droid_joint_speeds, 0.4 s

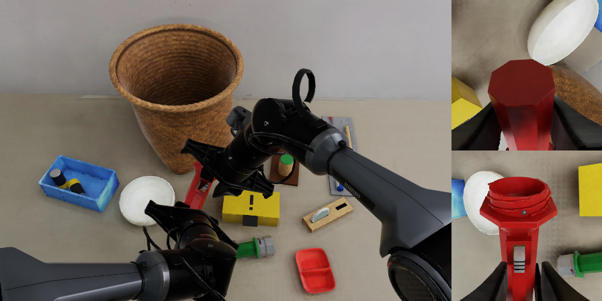R joints 34 113 -89 26 54 33, 353 7 164, 11 47 -88, -21 -85 -48, 25. L joints -62 110 -66 60 57 108, 319 49 114, 69 24 -68, 19 85 50, 34. Camera -15 -27 723, 63 1 -78, 2 -100 0

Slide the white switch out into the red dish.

[0.00, 0.02, 0.00, 0.01, -0.02, -0.01, 0.76, 0.00, 0.00, 0.00, 0.00, 0.00, 0.00, 1.00]
